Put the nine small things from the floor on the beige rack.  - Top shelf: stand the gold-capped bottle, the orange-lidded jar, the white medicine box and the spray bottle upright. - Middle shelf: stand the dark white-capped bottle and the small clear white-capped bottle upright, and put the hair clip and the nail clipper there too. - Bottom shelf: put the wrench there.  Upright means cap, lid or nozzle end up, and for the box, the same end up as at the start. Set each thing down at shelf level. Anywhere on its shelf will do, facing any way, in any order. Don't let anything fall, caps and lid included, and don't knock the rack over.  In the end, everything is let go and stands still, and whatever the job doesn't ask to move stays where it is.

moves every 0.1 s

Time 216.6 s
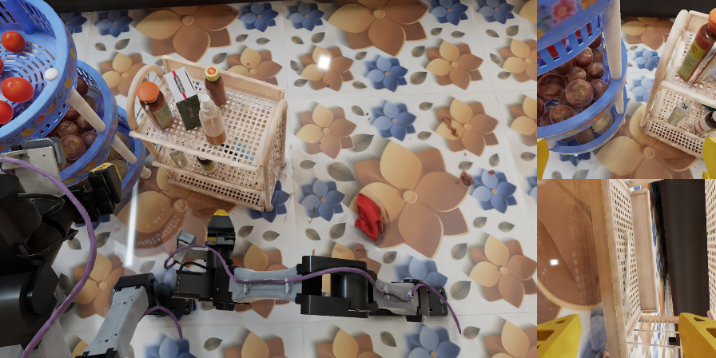C571 R468733304493527596517406528059 L422647304489556582599499513093

R503496505502502501500
R503496504
R502496503
R502496502
R502496502
R502496502
R502496502
R502496502
R502496502
R502496502
R502496502
R502497502
R501497501
R501498501
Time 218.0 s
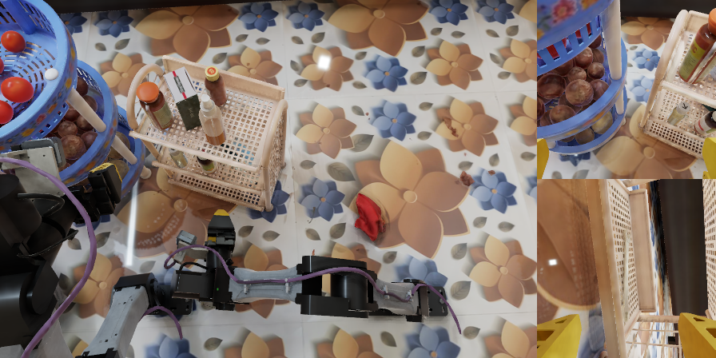C571 R468732305493526596518405527059 L422647304489556582599499513093

R501498501
R501498501
R501498501
R501498501
R501498501
R501498501
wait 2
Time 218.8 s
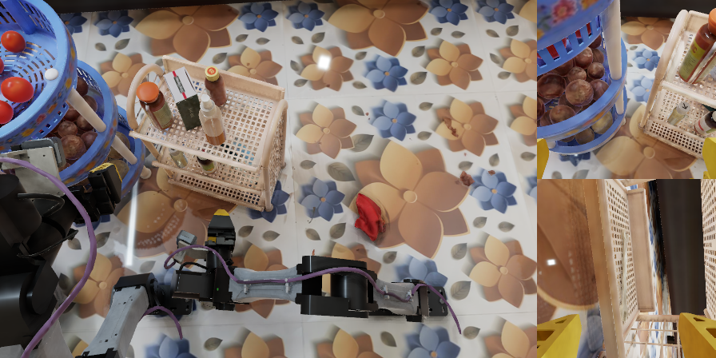C571 R468732305494525597518405526059 L422647304489556582599499513093

hold
hold
hold
hold
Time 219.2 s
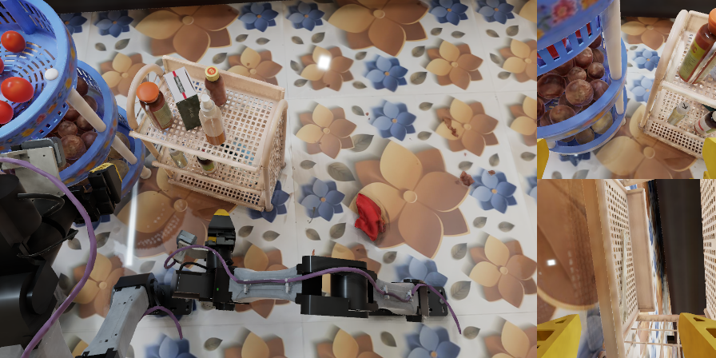C571 R468732305494525597518405526059 L422647304489556582599499513093

hold
hold
hold
hold
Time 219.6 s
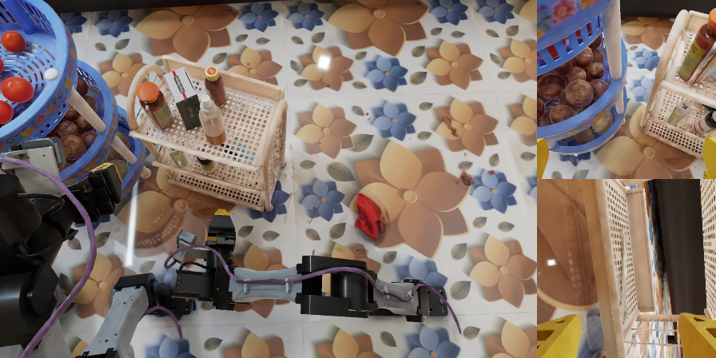C571 R468732305494525597518405526059 L422647304489556582599499513093

hold
hold
hold
hold
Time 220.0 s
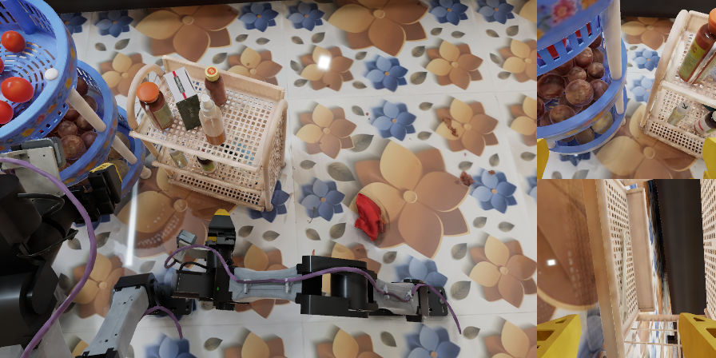C571 R468732305494525597518405526059 L422647304489556582599499513093

done
